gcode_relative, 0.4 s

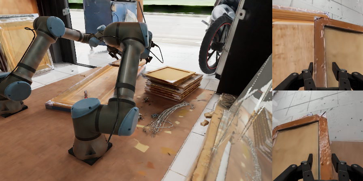R 890 -114 174, 53 34 -78, 12 -94 -33, 50. L 864 116 174, 45 -26 -85, 9 -94 34, 50. Camera -442 -845 575, 78 47 -41, 52 -85 0

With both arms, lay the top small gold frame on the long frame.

T1 G91 G1 X8.3 Y20.4 Z-10.6 A0.1 B-0.3 C1.2 S50.2
T2 G91 G1 X3.2 Y19.2 Z-10.2 A0.2 B-0.1 C1.3 S49.6
